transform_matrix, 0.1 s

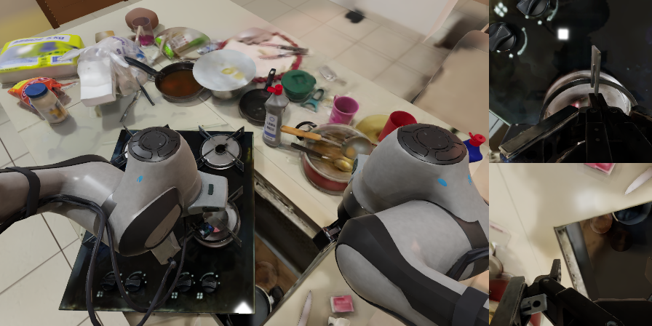R 338 -203 185, 0 0 -100, -50 87 0, 88. L 369 124 134, 2 -1 -100, 69 72 0, 3. Camera 150 0 764, 54 2 -84, 4 -100 0
right matrix: -0.866 -0.500 -0.001 0.338 -0.500 0.866 -0.003 -0.203 0.003 -0.002 -1.000 0.185; gripper: 0.088
left matrix: -0.721 0.692 0.016 0.369 0.692 0.721 -0.011 0.124 -0.020 0.003 -1.000 0.134; gripper: 0.003

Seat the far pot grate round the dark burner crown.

right matrix: -0.866 -0.500 -0.002 0.338 -0.500 0.866 -0.003 -0.203 0.003 -0.001 -1.000 0.185
left matrix: -0.722 0.692 0.002 0.372 0.692 0.722 -0.003 0.121 -0.004 -0.001 -1.000 0.101; gripper: 0.000
